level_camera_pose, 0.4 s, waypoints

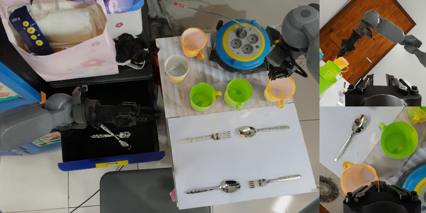R 369 1001 367, 9 99 -8, -71 12 70, 5. L -9 879 215, 99 -14 -5, -13 -70 -70, 30. Camera 1373, 0 97 26, 100 0 0
R592750342509599492429512570005 L498720304599486495487430430030

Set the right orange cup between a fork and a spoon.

R569745308509599492427512567000
